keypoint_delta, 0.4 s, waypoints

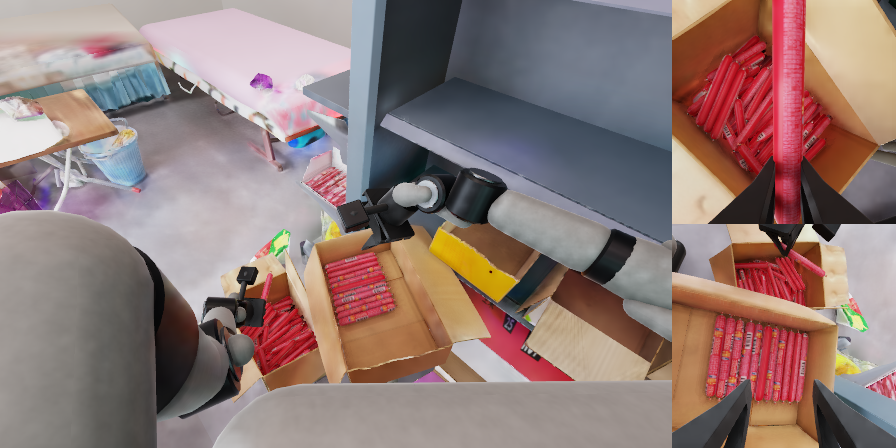R 49 483 427, -49 86 12, -38 -33 86, 39. L -206 800 445, 24 84 48, 97 -18 -18, 14. Base. Camera 1187, 0 72 69, 100 0 0

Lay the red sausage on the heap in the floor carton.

R545515486511500469519518487 L536569532447518495473510481 B500500501
